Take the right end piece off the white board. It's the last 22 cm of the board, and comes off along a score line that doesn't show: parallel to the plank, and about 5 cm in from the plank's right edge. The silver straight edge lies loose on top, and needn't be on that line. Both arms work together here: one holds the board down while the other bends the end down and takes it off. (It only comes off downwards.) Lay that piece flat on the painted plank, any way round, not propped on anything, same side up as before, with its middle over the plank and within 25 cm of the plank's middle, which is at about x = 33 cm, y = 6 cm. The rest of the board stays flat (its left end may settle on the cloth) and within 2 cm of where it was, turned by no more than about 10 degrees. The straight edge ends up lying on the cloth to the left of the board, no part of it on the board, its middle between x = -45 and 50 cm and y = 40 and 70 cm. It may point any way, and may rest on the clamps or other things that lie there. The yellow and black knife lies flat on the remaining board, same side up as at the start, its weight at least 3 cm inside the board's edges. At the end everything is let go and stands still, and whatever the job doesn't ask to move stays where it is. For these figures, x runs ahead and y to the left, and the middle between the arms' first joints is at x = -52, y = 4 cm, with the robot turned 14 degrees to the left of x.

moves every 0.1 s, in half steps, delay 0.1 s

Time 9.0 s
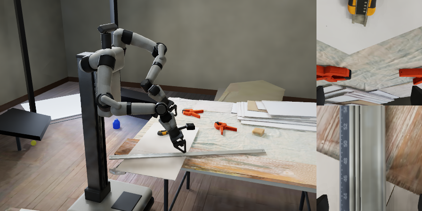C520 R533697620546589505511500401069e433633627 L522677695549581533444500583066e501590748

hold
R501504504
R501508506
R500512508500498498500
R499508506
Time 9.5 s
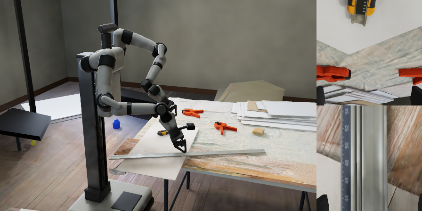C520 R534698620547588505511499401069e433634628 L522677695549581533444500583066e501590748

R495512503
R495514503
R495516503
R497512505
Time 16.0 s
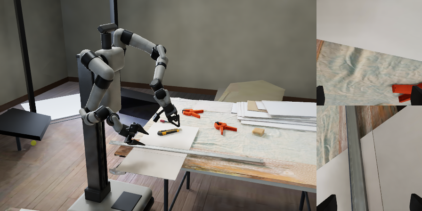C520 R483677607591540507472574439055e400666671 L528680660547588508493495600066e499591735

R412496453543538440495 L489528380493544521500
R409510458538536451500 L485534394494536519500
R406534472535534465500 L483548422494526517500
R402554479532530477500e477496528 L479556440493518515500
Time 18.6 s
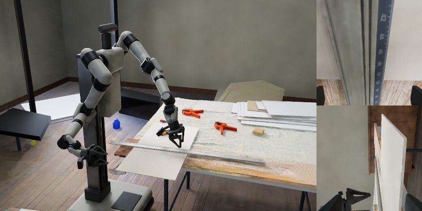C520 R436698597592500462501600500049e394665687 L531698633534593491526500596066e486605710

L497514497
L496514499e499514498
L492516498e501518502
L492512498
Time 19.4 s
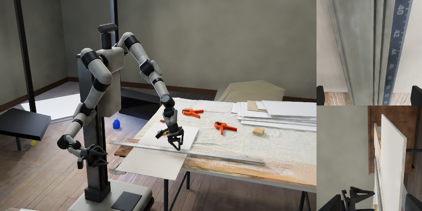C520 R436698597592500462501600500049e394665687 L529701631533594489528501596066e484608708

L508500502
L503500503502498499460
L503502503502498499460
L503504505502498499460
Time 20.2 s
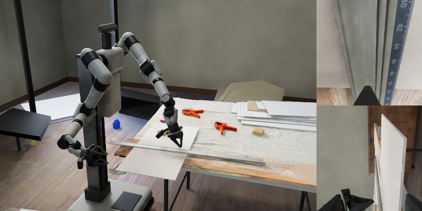C520 R436698597592500462501600500049e394665687 L529700631533594489528501596000e484607707

hold
hold
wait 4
L502500500500500500540
L500500500500500500540
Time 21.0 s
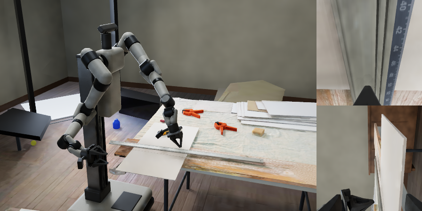C520 R436698597592500462501600500049e394665687 L530700631534594490527501596004e484607707

L500500500500500500540
L500500500500502500537
L500500500500500500524
L498500500500500500511
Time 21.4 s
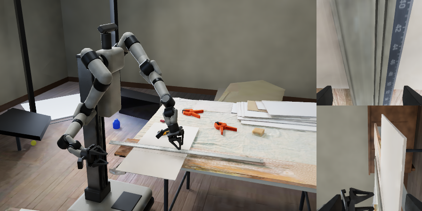C520 R436698597592500462501600500049e394665687 L530700631534594490527501596059e484607707

hold
hold
hold
L498502501
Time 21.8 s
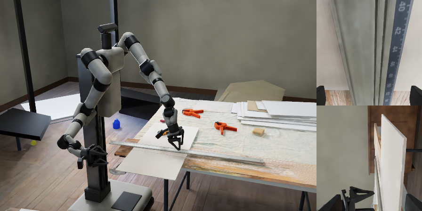C520 R436698597592500462501600500049e394665687 L530700631534594490527501596065e484608707

L493504503
L491504502
Le512512517
L499502504502502500500e514516518
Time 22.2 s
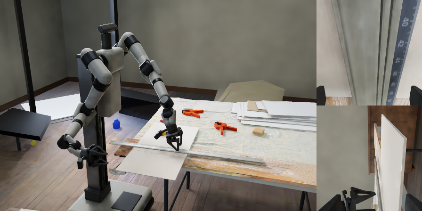C520 R436698597592500462501600500049e394665687 L528701631533594490528501596065e484608708

L497504505
L490512508
L490510506
L491508504
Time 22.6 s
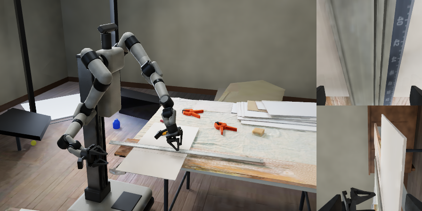C520 R436698597592500462501600500049e394665687 L528701632534594490528500596065e486610711

L491508504
L491508504
L495510503
L496512501
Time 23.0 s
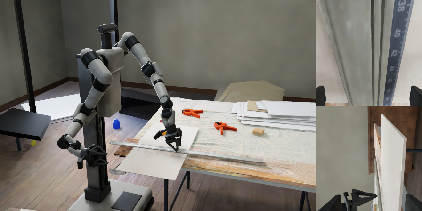C520 R436698597592500462501600500049e394665687 L527703633534594490528500596065e486611712

L498514501
L497510497
L495508495
L495510495
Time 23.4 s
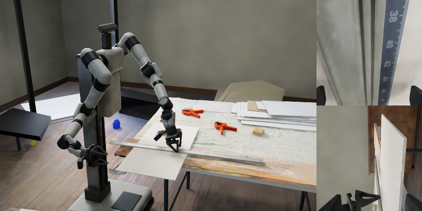C520 R436698597592500462501600500049e394665687 L527705634534594491527499596065e486612711

L495512497e498516500
L493514496e500518502
L489514495
L491516502
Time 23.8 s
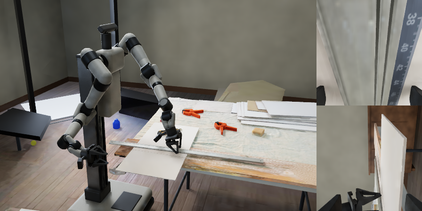C520 R436698597592500462501600500049e394665687 L527706632535593490527501596065e485613710

L492516506503502503460
L492514506503502503460
L500500500500500500460
L500500500500500500460
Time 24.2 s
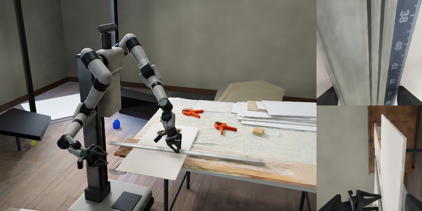C520 R436698597592500462501600500049e394665687 L528706631535593490527500596045e484613709

L500502502500500500460
L498502501500502500460
L500494500
L500490502
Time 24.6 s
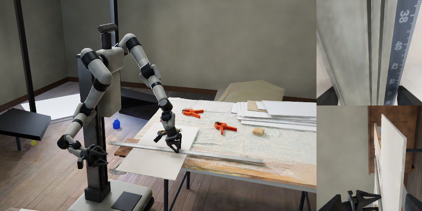C520 R436698597592500462501600500049e394665687 L527706631535593490528500596046e484613709

L500476500
L502464499
L507448504
L510442510
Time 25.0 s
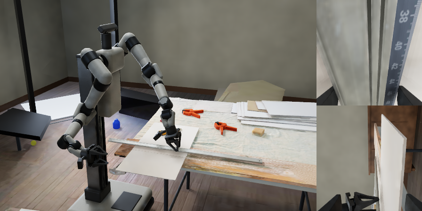C520 R436698597592500462501600500049e394665687 L527703633534594491528499596046e488613714

L513444532
L521452552500498498490
L529464580
L533478598501494496490e542486602
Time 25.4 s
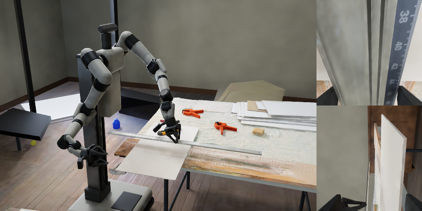C520 R436698597592500462501600500049e394665687 L527693639533594490529500596046e495609726

L534486612501494496490e536484611
L531494622
L532494627
L531492622499496498490
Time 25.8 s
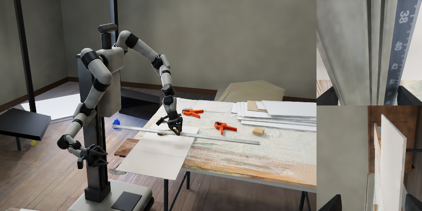C520 R436698597592500462501600500049e394665687 L531693665534594493526498596046e501605749

L532488618497496497490
L530488618496496499490
L528488617
L528488619499496498490
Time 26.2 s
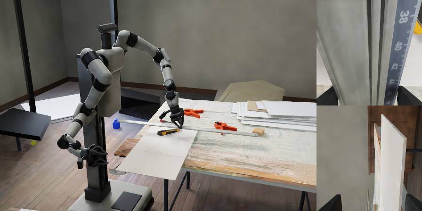C520 R436698597592500462501600500049e394665687 L535693686534594493524499597046e502599765

L528490619
L526490617499498498490
L528488617
L528488619499498498490
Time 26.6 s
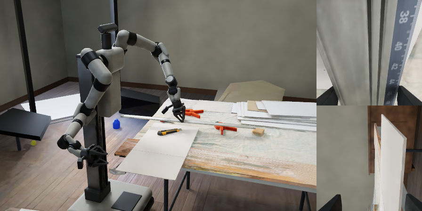C520 R436698597592500462501600500049e394665687 L540693710534594494521499598046e497592780

L526490617
L523490614
L521498603498500500490
L524504594
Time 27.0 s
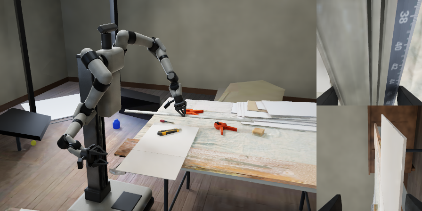C520 R436698597592500462501600500049e394665687 L544693735534594493520500598046e491586791

L520518574500498498490
L509530558
L503540533
L500544516
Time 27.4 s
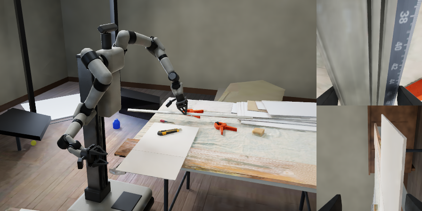C520 R436698597592500462501600500049e394665687 L547698748535594495518498598046e489586794

L504538501
L506532493
L505524489
L500518492
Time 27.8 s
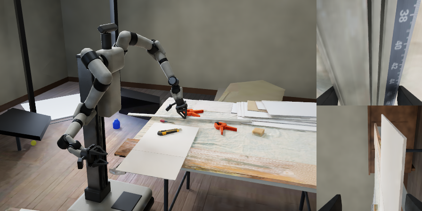C520 R436698597592500462501600500049e394665687 L547705750535594495518498598046e490591793

L502510492
L504504493
L504500493
L506498493
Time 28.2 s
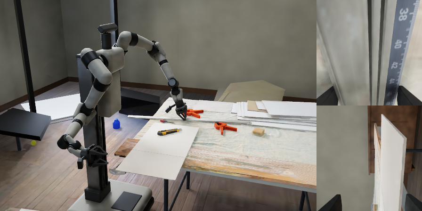C520 R436698597592500462501600500049e394665687 L546708750535594495518498598046e491593792

L506498493
L506496493
L506496493
L503498495
L501498496
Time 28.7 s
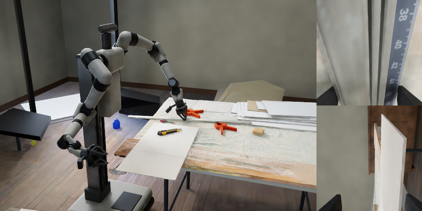C520 R436698597592500462501600500049e394665687 L547708749535594495518499598045e491593792

hold
hold
L500500498500500500515
L500500500500498500515
L500500500500500500514
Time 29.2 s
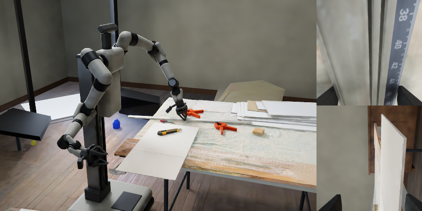C520 R436698597592500462501600500049e394665687 L547707749535593494518499598051e491593792

L498502501
L495502503
L496502501
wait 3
L500486500
L500472502
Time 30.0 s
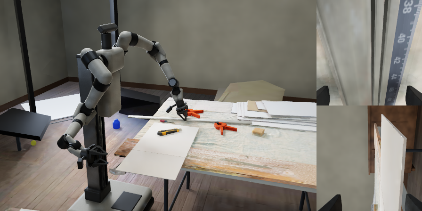C520 R436698597592500462501600500049e394665687 L548707748536593494518499598059e491592792

L497444493
L495428497
L484432470500498502490
L475444447499500504490
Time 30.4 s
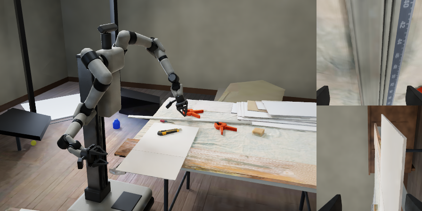C520 R436698597592500462501600500049e394665687 L547696746536593493519500598057e490587794

L456472416499502506487
L442492394498504508494
Re487498501 L440500377496504509490
Re487498503 L440502375496502509494
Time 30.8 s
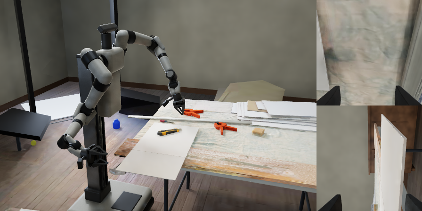C520 R436698596592499462501600500049e394665687 L539691730532594492520502598040e491585791

L442504376498502508489
L441502373496504507493
L439502373496504507489
L439502375496502509494
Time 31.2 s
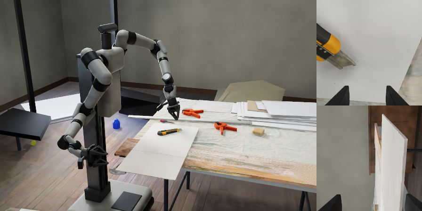C520 R437698596592499462501600500049e393665687 L529691706528596490521504598026e497591781

L437502375496502509490
L438502377496502507494
L442506380498502508490
L442504380498502510494
